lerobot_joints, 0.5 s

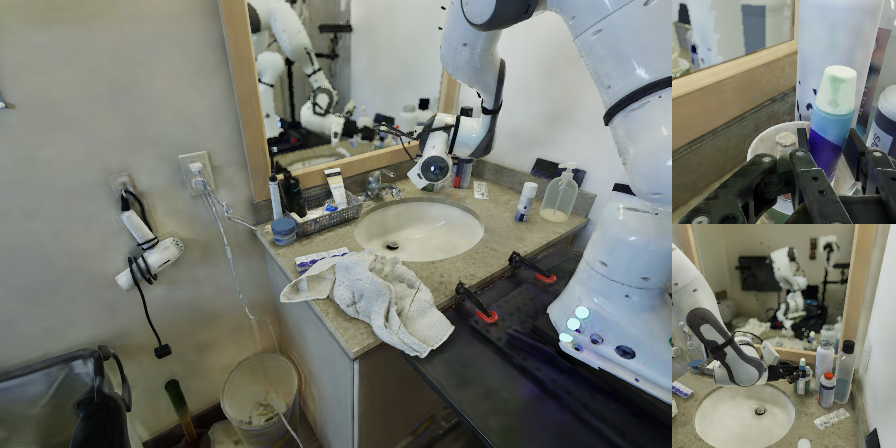R joints 13 38 -26 -121 -131 133 -8, 631 -272 120, 62 -74 -25, -76 -65 1, 30. Camera -103 602 523, 73 -45 -52, -54 -84 -3
{"j1.pos": 13.3, "j2.pos": 37.8, "j3.pos": -26.5, "j4.pos": -121.1, "j5.pos": -131.1, "j6.pos": 132.7, "j7.pos": -8.5, "grip.pos": 35}

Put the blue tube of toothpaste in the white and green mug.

{"j1.pos": 13.3, "j2.pos": 38.0, "j3.pos": -26.4, "j4.pos": -121.1, "j5.pos": -131.3, "j6.pos": 132.4, "j7.pos": -8.3, "grip.pos": 59}
